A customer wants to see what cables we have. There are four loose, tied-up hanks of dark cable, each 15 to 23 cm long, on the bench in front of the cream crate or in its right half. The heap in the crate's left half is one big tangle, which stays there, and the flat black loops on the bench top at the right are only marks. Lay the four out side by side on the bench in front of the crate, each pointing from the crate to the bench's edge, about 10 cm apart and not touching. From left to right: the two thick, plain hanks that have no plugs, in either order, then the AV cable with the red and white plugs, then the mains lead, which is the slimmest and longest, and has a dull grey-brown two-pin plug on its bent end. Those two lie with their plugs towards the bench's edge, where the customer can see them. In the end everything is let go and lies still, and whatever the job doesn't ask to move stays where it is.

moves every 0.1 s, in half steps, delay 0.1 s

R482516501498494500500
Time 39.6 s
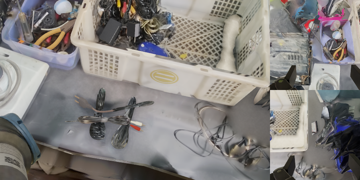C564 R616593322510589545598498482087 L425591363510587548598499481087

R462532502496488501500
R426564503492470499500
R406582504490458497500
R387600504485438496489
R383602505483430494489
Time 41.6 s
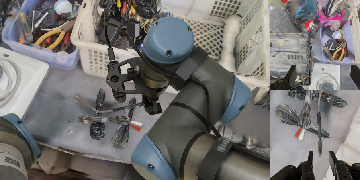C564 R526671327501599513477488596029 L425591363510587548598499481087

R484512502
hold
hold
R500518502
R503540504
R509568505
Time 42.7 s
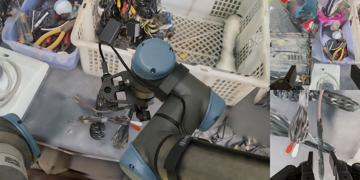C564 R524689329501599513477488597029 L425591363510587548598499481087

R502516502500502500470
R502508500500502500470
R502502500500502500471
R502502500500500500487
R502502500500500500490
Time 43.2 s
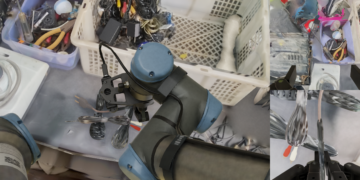C564 R524692330501599513478488597010 L425591363510587548598499481087

R502502500500500500490
R501486496500500500490
R501470496
R499432490
R497406490
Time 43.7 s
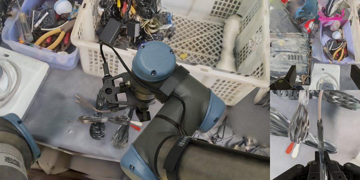C564 R525688329501599512478488597009 L425591363510587548598499481087

R496408488
R497430492
R497466496
R496484501
hold
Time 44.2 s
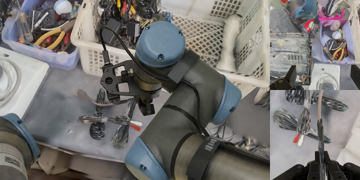C564 R524673327501599513478488597009 L425591363510587548598499481087

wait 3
R520500495500490500491
R541500490498480500491
R578504483494448501491
R596506480492424501491
R604514481492406499491
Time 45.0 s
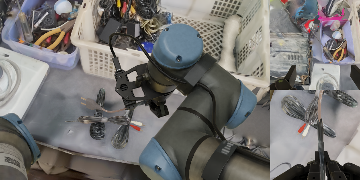C564 R533674325499599511459490590009 L425591363510587548598499481087

R599518486492404497491
R593524488491402495491
R593528488491402495491
R596540490493404495491
R602550493493406493491
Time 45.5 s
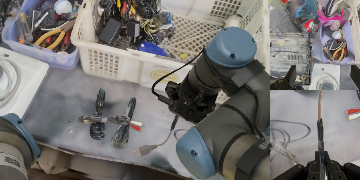C564 R555679323497600502407496537009 L425591363510587548598499481087

R579560501495430495491
R553564506497454496491
R522556511500484498491
R512546510500494498491
R503532508
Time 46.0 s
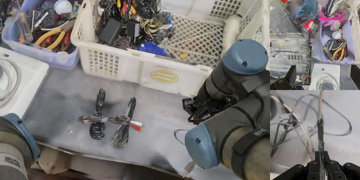C564 R568691324500600499400500495009 L425591363510587548598499481087

R505526503
R502514502500500500536
R502506500500500500535
R502502500500500500535
R502500498500500500524
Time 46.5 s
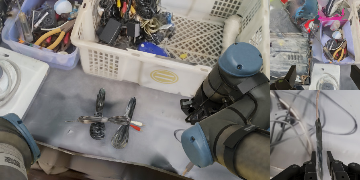C564 R569695325500600499400500496026 L425591363510587548598499481087

R502500500500500500511
hold
hold
hold
R500480500
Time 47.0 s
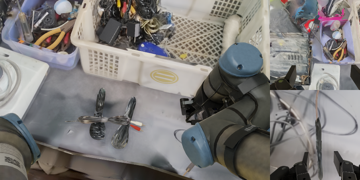C564 R569695325500600499400500496044 L425591363510587548598499481087

R500460500
R486432498500490500500
R473422494500480500500
R428426488500452500500
R397438485502432502500
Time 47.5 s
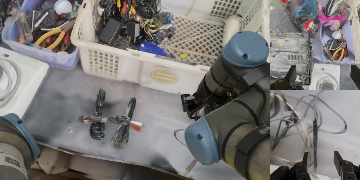C564 R566684324500600498401500487044 L425591363510587548598499481087

R375460486502412502500
R381472489502408502500
R383486491500406500500
R387492490500406500500
R383496491500406502500
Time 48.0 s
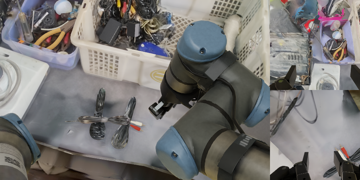C564 R540676321500600499431500428044 L425591363510587548598499481087

R379496491500406502500
R375492490500414502500
R373488488500422502500
R401486488500446500500
R426486489500466500500
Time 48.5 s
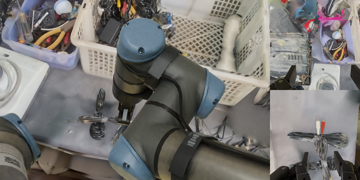C564 R513674319499600500491500400044 L425591363510587548598499481087

R465492493500488500500
R483496496
hold
hold
R498518500
R496538501
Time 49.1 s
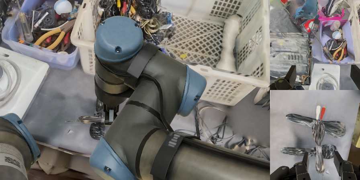C564 R506673318499600500501500400044 L425591363510587548598499481087

R492566501500498500500
R490574499
R494568499
R498552498
R500534500
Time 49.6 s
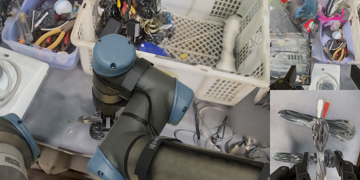C564 R504686318499600500502500400044 L425591363510587548598499481087

R500526500
R500514500500498500460
R500508500500498500460
R500502500500498500460
R500502500500500500473
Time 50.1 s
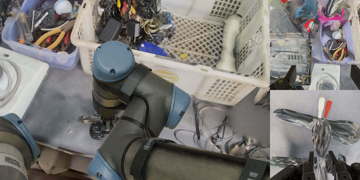C564 R504690318499600500503500400022 L425591363510587548598499481087

R500502500500500500482
R500502500500500500484
R500484500500500500484
R500468500500500500485
R500430500
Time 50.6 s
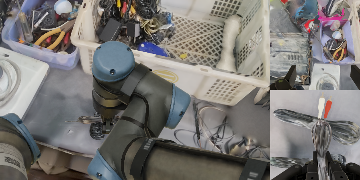C564 R505689318499600500503500400015 L425591363510587548598499481087

R498406500
R498406500
R498430500
R500464500
R498484500
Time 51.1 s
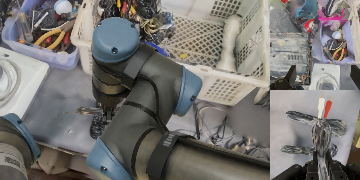C564 R505673318499600500503500400015 L425591363510587548598499481087

hold
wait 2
R518504499500514498490
R538510496500528498490
R564518493499560496490
R573522489499582494490
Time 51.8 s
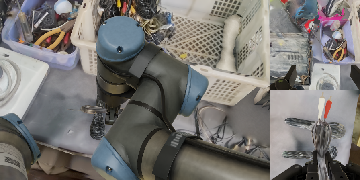C564 R509673318500600499491499400015 L425591363510587548598499481087

R573520489497598492490
R569516490497596492490
R563514491495596495490
R563514489495596495490
R563516491493596495490
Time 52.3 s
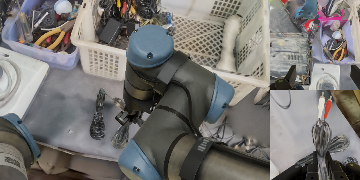C564 R524678315504600495426500432015 L425591363510587548598499481087

R563518491493596495490
R570526494492596497490
R572532496494596499490
R559546503494572501490
R540554508496548501490
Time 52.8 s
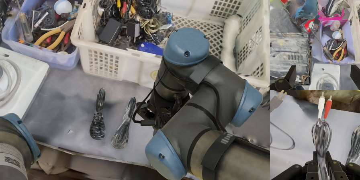C564 R539683314500599488400500501015 L425591363510587548598499481087

R518554512498518500490
R509544509500508500490
R503530508
R503522506
R501512504500500500530
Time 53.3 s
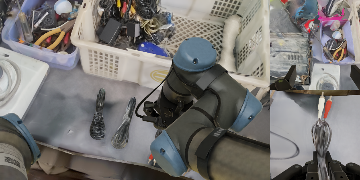C564 R543693316498599487401499515015 L425591363510587548598499481087

R502508502500500500530
R502502500500500500530
R502502500500500498520
R500500498500500498507
hold
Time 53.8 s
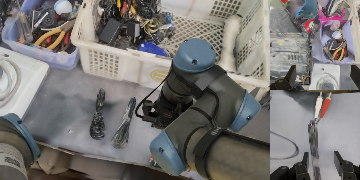C564 R543694316498599487401500515044 L425591363510587548598499481087

hold
hold
hold
hold
R500480500
R500462500
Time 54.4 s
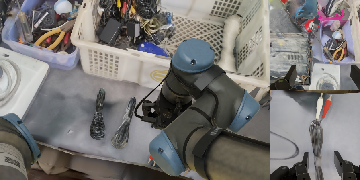C564 R543694316498599487401500515044 L425591363510587548598499481087

R488438504
R477430505502498502500
R431436512506494501500
R397452517510492499500
R366476524514490498506
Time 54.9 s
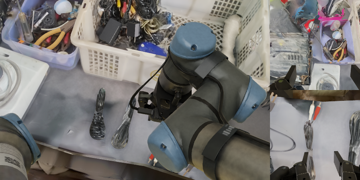C564 R536681317498599489401499513044 L425591363510587548598499481087

R364490524516488498506
R364498524514488500510
R372496521512490498500
R401492516506496499507
R428490508
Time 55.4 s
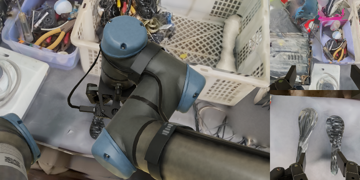C564 R506678322500600499400500505054 L425591363510587548598499481087

R468494505
R486498500
hold
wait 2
R500522500
R498542498
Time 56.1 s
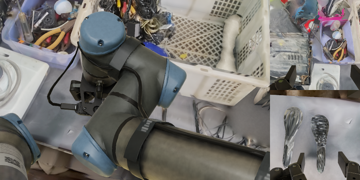C564 R500677323500600500400500505058 L425591363510587548598499481087

R497568494
R495578493502502500500
R497572494
R500556498
R500534500
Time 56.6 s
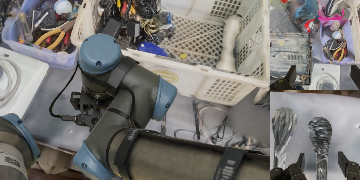C564 R499691322500600501400500506058 L425591363510587548598499481087

R500526500
R500514500500500500460
R502508500500500500460
R500504500500500500460
R500502500500500500460
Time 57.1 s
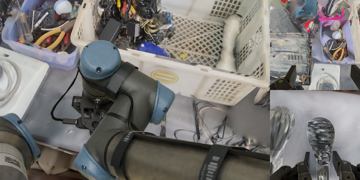C564 R499696322500600501400500506034 L425591363510587548598499481087

R500502500500500500471
R500502500500500500472
R498486500500502500473
R496470501500504500474
R486460502500510500474
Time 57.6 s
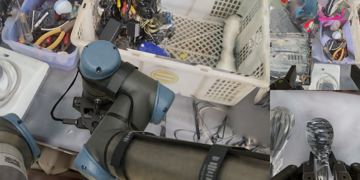C564 R499695322500600500400500507025 L425591363510587548598499481087

R478460503500514500490
R482476503500510500490
R490486501
R498498500
hold
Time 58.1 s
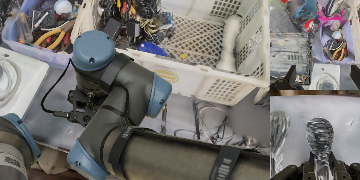C564 R496689322500600500401500513025 L425591363510587548598499481087

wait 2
R490508501500510500490
R482518503500518500490
R480528503500518500490
R488532502500512500490
R494528501
R498524500
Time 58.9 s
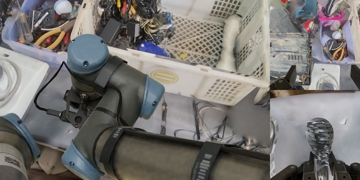C564 R493693323500600500403500522025 L425591363510587548598499481087

R500514498500500500530
R502508498500500500530
R502504498500500500530
R500502500500500500521
R500502500500500500508
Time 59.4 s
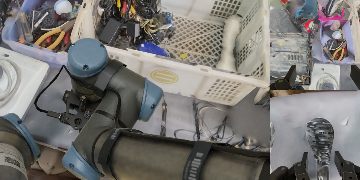C564 R493696323500600501403500523051 L425591363510587548598499481087

hold
hold
R500482500
R500464500
R508422501
R518398499
